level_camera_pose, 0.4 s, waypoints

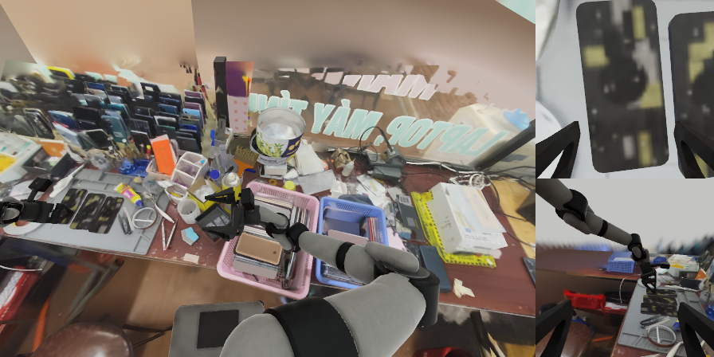R -112 532 240, -98 -17 -7, -7 0 100, 84. L -690 781 336, 8 91 41, 99 -3 -12, 75. Camera 814, 7 83 55, 100 -8 0
R472633310402483493493500600084 L327695334508591541599497488075

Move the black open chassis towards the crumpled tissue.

R472633310402483493493500600085 L331675331506590542599499488075
